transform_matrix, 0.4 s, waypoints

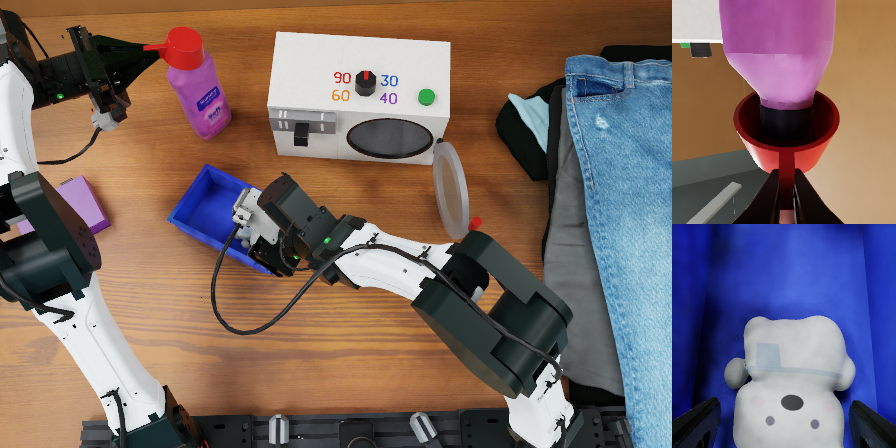R 310 139 24, 30 55 -78, 88 -48 0, 61. L 508 275 232, 39 -91 -12, 92 40 -1, 7. Camera 28 28 894, 33 -1 -95, -2 -100 0
right matrix: 0.370 0.878 0.305 0.310 0.682 -0.479 0.552 0.139 0.631 0.004 -0.776 0.024; gripper: 0.061
left matrix: -0.057 0.917 0.394 0.508 0.103 0.398 -0.912 0.275 -0.993 -0.011 -0.117 0.232; gripper: 0.007

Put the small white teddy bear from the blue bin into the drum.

left matrix: -0.063 0.917 0.394 0.509 0.103 0.398 -0.912 0.275 -0.993 -0.017 -0.119 0.229; gripper: 0.000
